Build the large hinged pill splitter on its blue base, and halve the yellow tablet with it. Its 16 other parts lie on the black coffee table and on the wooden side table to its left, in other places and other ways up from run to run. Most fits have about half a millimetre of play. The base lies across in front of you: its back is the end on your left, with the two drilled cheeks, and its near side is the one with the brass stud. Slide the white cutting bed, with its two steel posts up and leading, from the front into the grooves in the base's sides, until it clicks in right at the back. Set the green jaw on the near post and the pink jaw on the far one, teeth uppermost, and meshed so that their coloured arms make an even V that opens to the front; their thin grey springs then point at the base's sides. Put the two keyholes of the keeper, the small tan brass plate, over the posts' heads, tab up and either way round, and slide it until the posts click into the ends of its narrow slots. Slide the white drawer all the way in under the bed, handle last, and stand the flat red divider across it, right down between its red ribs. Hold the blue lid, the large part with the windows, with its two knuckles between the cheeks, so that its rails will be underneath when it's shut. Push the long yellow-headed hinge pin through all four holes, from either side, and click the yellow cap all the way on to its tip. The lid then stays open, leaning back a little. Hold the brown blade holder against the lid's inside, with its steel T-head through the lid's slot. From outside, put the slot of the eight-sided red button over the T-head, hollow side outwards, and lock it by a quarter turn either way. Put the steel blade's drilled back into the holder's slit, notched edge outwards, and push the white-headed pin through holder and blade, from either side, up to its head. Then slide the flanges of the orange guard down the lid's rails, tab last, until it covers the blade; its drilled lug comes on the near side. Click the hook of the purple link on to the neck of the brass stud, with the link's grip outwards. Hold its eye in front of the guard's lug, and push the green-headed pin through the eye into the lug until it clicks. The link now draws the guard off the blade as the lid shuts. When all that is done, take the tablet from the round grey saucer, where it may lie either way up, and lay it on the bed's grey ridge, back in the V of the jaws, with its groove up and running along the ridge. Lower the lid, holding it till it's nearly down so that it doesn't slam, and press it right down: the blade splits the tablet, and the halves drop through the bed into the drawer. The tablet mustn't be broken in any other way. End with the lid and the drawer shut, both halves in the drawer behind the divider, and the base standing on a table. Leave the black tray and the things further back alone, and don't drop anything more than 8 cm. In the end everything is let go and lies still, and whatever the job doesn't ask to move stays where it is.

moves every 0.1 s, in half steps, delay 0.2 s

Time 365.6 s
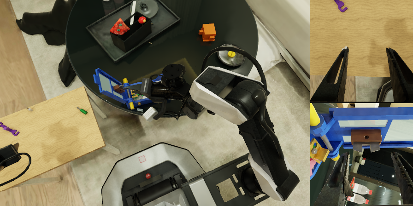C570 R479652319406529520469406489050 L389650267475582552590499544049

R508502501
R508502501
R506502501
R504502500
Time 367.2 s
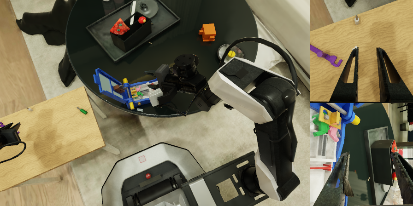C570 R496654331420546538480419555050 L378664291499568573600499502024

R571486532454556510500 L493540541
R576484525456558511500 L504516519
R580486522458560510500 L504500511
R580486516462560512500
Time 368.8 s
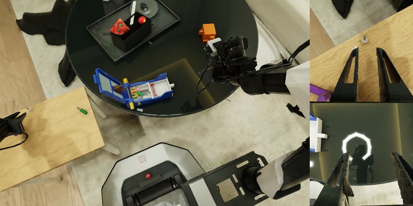C570 R549649335478581554593500537050 L374675302509564576599499489024

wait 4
L499510513
L499516522
L501522522500502500500
L506520511
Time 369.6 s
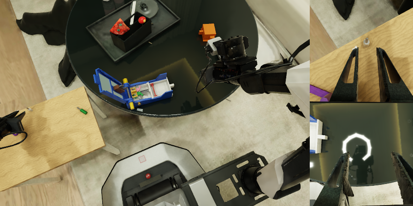C570 R549649335478581555593500537050 L373674304508563577600500490024

L505516509
L502510510
L503512512
L503516512
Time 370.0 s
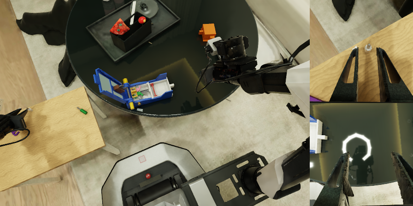C570 R549649335478581555593500537050 L374677307508563577599500489024

L503516512
L504516511
L504510506
L504506502
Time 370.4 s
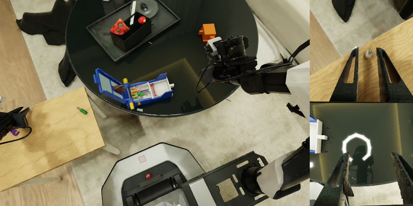C570 R549649335478581555593500537050 L374679309508563577599500489024

hold
hold
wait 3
L500502500498502499476
L500502500498502499476
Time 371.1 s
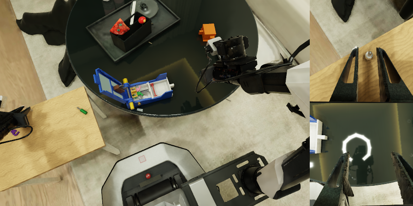C570 R549649335478581555593500537050 L374679310508563577599500489024

L500500500500500500490
hold
hold
hold
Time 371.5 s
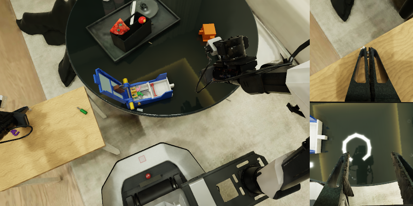C570 R549649335478581555593500537050 L374680310509564576599499489004

hold
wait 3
R469500497499490508477 L498484499
R434500495495480515477 L497472501
R392490492492470527488 L519450506498498495497
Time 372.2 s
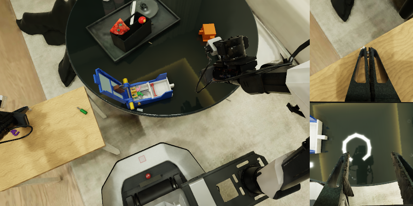C570 R548649335477581555593501538045 L374680310509564576599499489004

R365482488491462535500 L542432514494494489497
R358474481493458536500 L576416521491494481497
R359472472491456535500 L601412523486492476497
R363468459489454535500 L614414515485492476497
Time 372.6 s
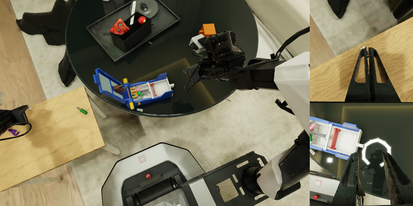C570 R528645334450575543580521556028 L379672310511567573599491493004

R366466452489454535500 L618412511485492476497
R373464437487452534500 L615414496482490477497
R379462429485452533500 L614414489484490477497
R387458419486450531500 L614414476483488479497
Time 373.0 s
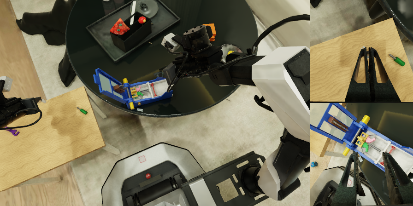C570 R501637325423561517551544574028 L401657312519574565596471504004

R395456412484448530500 L610416468482488481497
R404454401482444531500 L609416456481490483497
R414454392483442529500 L605416450480488485497
R426454386483442529500 L599418439480486485497
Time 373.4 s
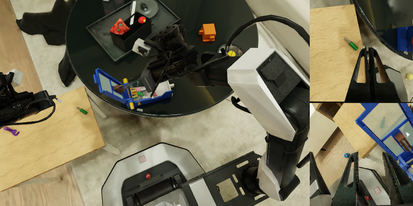C570 R479627309410540481510560580028 L423642306525579556589458520004

R434452383481440529500 L597418434482488487497
R450474416490460517500 L590420422481488489497
R463498451497482507500 L585422417481486489497
R482504477497494501500 L565438428486490492497
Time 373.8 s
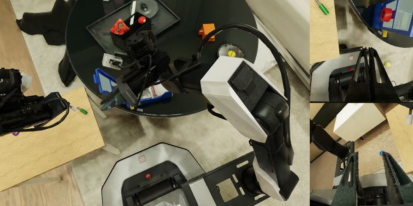C570 R466617287420518443468567567028 L442628293528585545580454537004

R493504490 L547452444491494496497
R497502497 L522476470495496498497
R499500497 L506490492
L500496500
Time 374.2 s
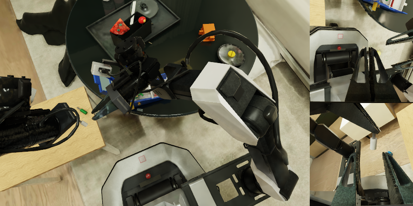C570 R462617283422516439464567564028 L454617280529588538575454548004

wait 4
R491508491
R483512484499502497500
R483516479
R489512484
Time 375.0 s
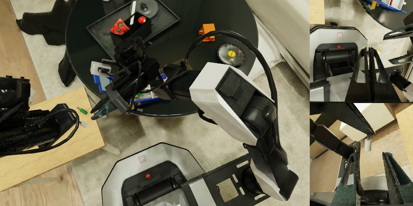C570 R461617282422516440464567565028 L454616280529588538575454548004

R491508490
R491506491
R490508487
R490508487
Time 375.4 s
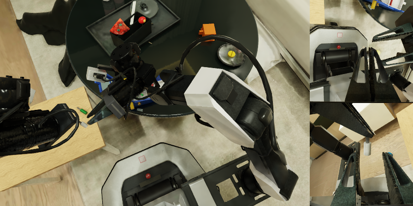C570 R459619280422516440465568564028 L454616280529588538575454548004

R489508486
R490508489
R494506493
R499504497
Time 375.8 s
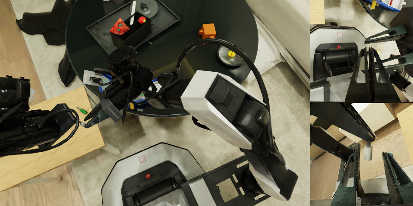C570 R457619278422516440465568564028 L454616280529588538575454548004

hold
hold
R500502500499500497471
R500502500499500497471
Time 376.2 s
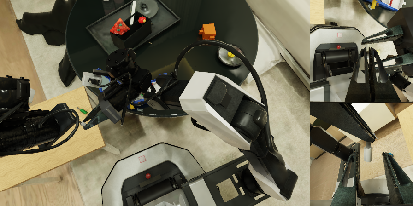C570 R456620277422516440464568564028 L454616280529588538575454548004

R500500500500500500486
R499502502500500500491
R499502502501500498491
R500502500501500498491
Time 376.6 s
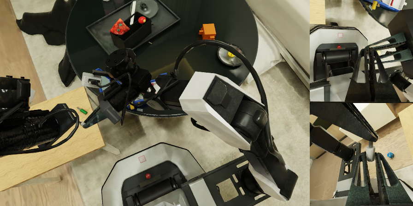C570 R456620277422516439465568564009 L453617280529588538575454549004

hold
hold
hold
hold
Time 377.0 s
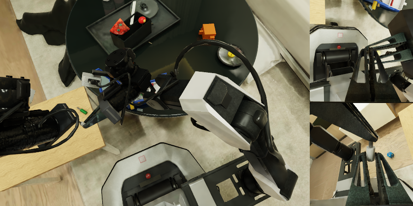C570 R456620277423517439465568564009 L453617280529588538575454549004

L503500499500500500514
L503500499500500500508
hold
R501496498
R501494498
R500494500
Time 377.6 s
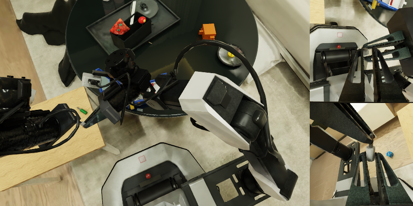C570 R456621277422518440466569564009 L454617280529588538575454548012

hold
L492488494
L484474491
L485466489
L487464490
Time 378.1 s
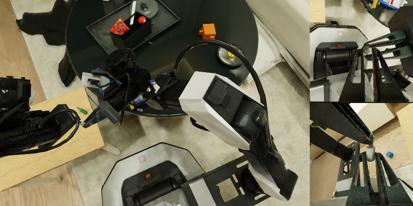C570 R456620277422518440466569564009 L453616279529588537575455549012

L488468488
L487468490
L492480494
L496490500
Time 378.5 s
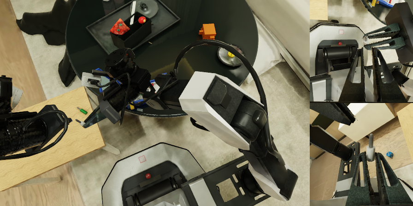C570 R456620277422518440466569564009 L451610276529588537575455549012

hold
hold
hold
hold
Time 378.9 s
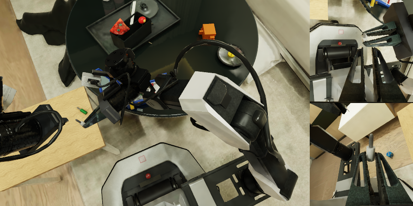C570 R456620277422518440466569564009 L451607276529588538574454549012

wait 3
R528496510492508492491 L495500522508514497540
R556490523485516485491 L489498543516526494540
R585508546472530474491 L480510574526538490540
R597524563463542466491 L477518591535548489540
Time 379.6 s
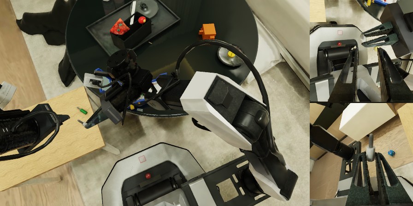C570 R459621278422518440470573562009 L450606278534585540577451540035

R583566574458546462491 L469530594539548491540
R562588578456546461491 L472534588543548491527
R535610579458544466491 L476540579547546492511
R518618582461540470491 L478544574548544495500
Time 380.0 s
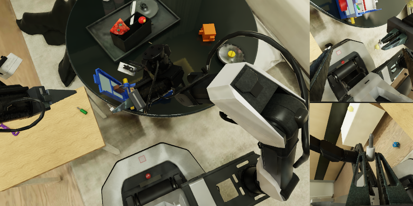C570 R474627290413524458504590543009 L447608294555570545580440495094

R501618577469534477491 L487552564550542496500
R491612575475530482491 L491560560553540495500
R479576548487516490491 L501572547551540494500
R473546521493506495491 L507584538550538496500
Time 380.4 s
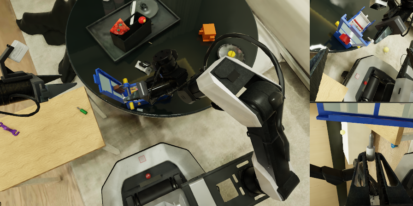C570 R477647305409532475529594515009 L445615308574549546568450446100

R482518507 L523594528551538494500
R491504500 L536598518553540493500
L548602506549538493500
L557604499543534493500
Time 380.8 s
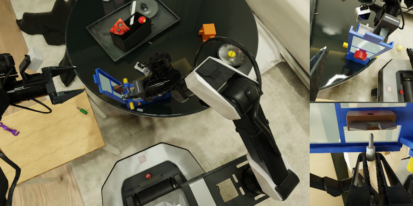C570 R474656310409534478533594509009 L447628315588528539545479413100

L552566501524520495500
L541532505504506500500
L523504503
L510492502
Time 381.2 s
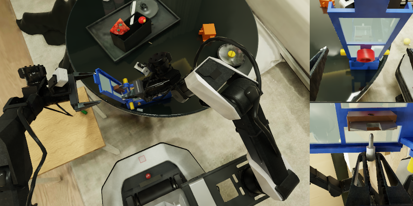C570 R474656310409534478533594509009 L456645316595517527528499404100

L504496500
hold
hold
hold
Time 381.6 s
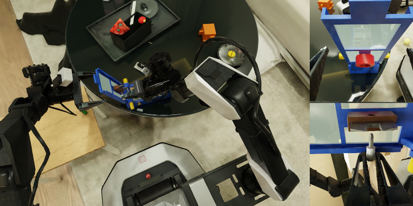C570 R473656310409534478533594509009 L458645316595517526527500404100

hold
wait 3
L511506505
L521510507
L528514506
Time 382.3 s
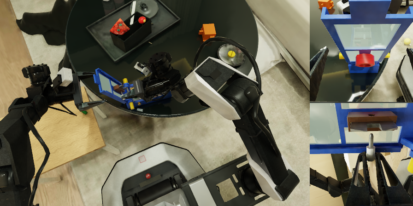C570 R473656310409534478533594509009 L458645316595517527527500404100

L521512503
L514508502
L514508504
L514510504499500502500
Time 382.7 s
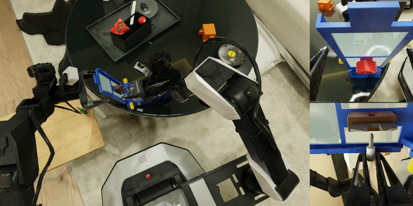C570 R473656310409534478533594509009 L462645318595517527527501404100

L518512504
L518512504
L514512504
L508508501
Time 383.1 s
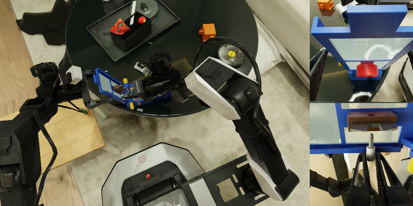C570 R473656310409534478533594509009 L464646318595518527528501404100

L504508500
L502506501
L503506499
L503506499
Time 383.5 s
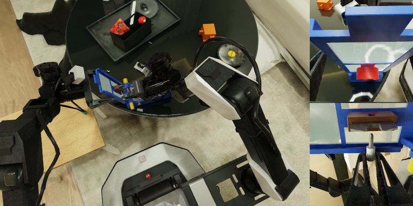C570 R473656310409534478533594509009 L466646319595518527527501404100

L503506499
L500504500
L500504500
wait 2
L500500500500498500471
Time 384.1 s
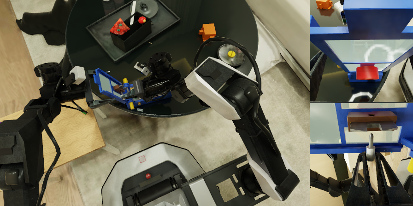C570 R473656310409534478533594509009 L466647319595518527527501404100

L500500500500498500471
L501500498500500500483
L500500500499500502488
L500498500500500500488
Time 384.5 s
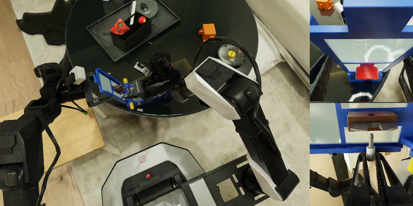C570 R473656310409534478533594509009 L466647319595518527528500404084

L500498500500500500488
hold
hold
hold
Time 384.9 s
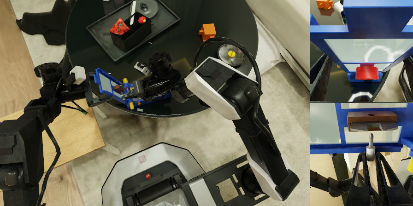C570 R473656310409534478533594509009 L466647319595518527528501404084

hold
R498496499502498501491
R499494497503496503491
R498494499
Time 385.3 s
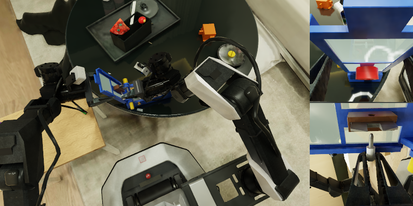C570 R473656310409534478533594509009 L466647319595518527528501404084

hold
hold
hold
hold
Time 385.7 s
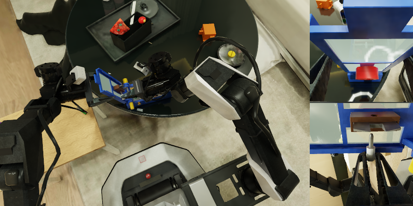C570 R473655310408534478532594510009 L466647319594518527528501404084

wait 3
R502502505
R502504510499500497491
R502504510
R501504512
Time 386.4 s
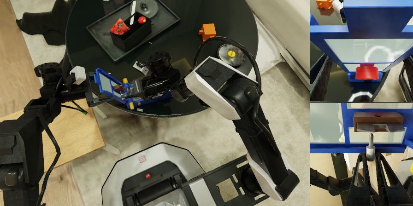C570 R473655310409533477532594511009 L466647319594518527528501404084

R500504509
R500504509
R500504511
R500502511
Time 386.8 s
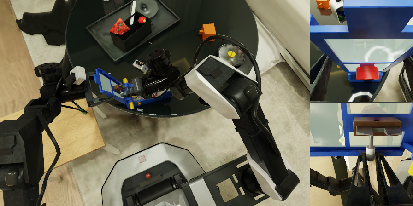C570 R473655312409534477532594511009 L466647319594518527528501404084

R501502507
R501502507
R501502507
R501502507
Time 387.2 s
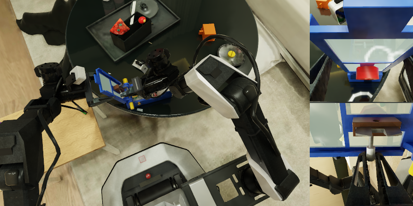C570 R473655312409533475532594510009 L466647319594518527528500404084

R501502507
R501502507
R501502507
R501502507
R501502507
R501502507
R500500500500500500491
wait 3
R501498507500502500491
R501494512500504500491
R501494512
R501494513503506499491
R502494516504506500491
R502500514
R506508511501504498491
R507512510
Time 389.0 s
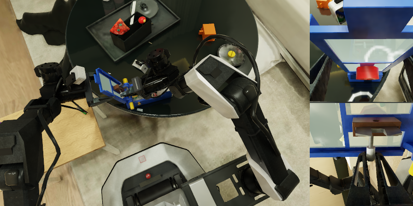C570 R473655312409534475532594510009 L466647319594518527528500404084

R507510510
R509512510
R509510510
R504502502
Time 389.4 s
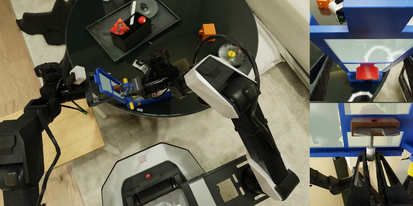C570 R473655312409534477532594510009 L466647319594518527528501404084

R500496500
R498490499
R496496498
R495506496
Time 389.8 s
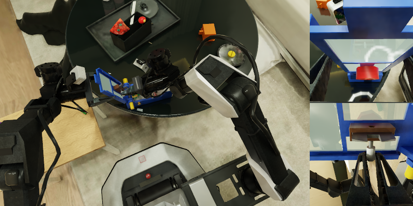C570 R473656314409534478532594511009 L466647319594518527528501404084

R501506498
R504502500
R504500491
R502498486
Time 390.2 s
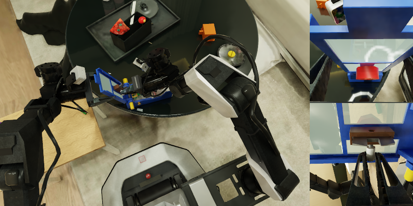C570 R472656314408534479533594511009 L466647319594518527528501404084

R502498486
R502502486
R501502487
R501502487
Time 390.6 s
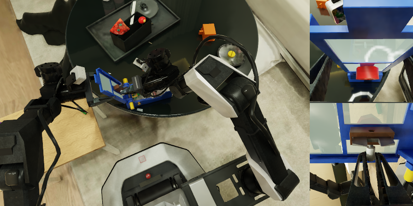C570 R472656314408534480532594511009 L466647319594518527528501404084

R501502487
R501502487
R501502487
R501502492
R501502494
R500500496
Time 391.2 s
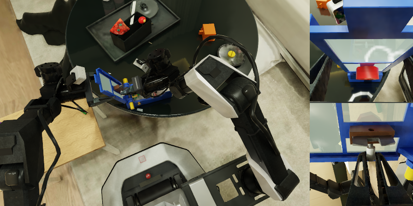C570 R473656314408534479533594510009 L466647319594518527528501404084

hold
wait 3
R494500504504512502491
R490500509507524503491
R491502509510522502491
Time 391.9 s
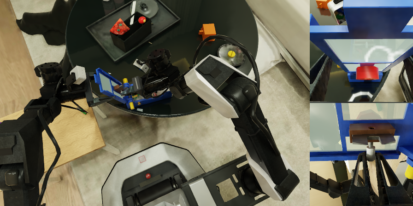C570 R473656313408534480533594509009 L466647319594518527528501404084

R496502509505510502491
R499502513
R499500517
R498500514
